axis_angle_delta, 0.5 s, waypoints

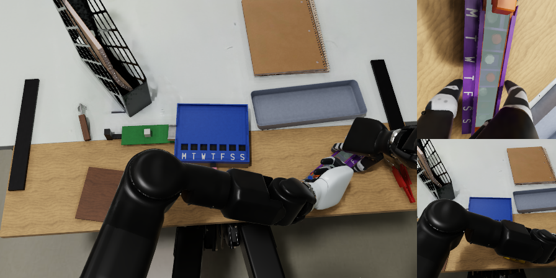R 481 -276 11, 11 11 -99, 70 69 16, 54, tips 11 32 210, 15 100 204, -3 54 137, -25 64 135, -47 75 135. L 403 -185 67, 43 -1 -90, -4 -100 -1, 14, tips 9 59 193, 17 127 184, 25 88 133, 47 95 126, 69 106 120. Camera 119 51 891, 42 0 -91, -1 -100 0

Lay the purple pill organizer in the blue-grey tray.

right position: -0.8 0.6 0.2; rotation: -0.15 0.01 -0.99 2.8; gripper: 6.3; thumb: 0.1 -0.3 0.0; index: 0.0 0.2 0.0
left position: 0.1 3.6 2.0; rotation: -0.28 0.53 0.80 5.8; gripper: 4.2; thumb: -0.2 -1.1 -0.4; index: -0.1 0.7 0.1; ring: 0.0 0.0 0.0
